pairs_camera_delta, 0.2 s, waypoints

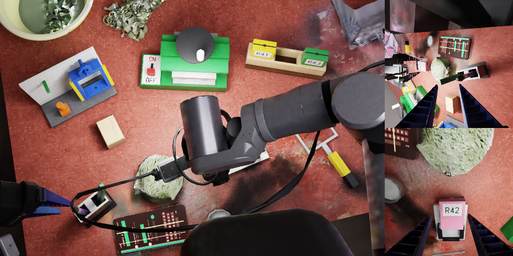R 39 70 1061, 0 23 97, -38 -90 22, 65. L -252 156 927, 71 24 66, -69 44 57, 39. Camera 1120, 0 -23 -97

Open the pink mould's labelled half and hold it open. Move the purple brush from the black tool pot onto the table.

R: position x=+0 y=-1 z=+0 grip=+1 | L: position x=-6 y=+5 z=+6 rotation rx=-9.4 ry=+1.7 rz=-10.7 grip=+5
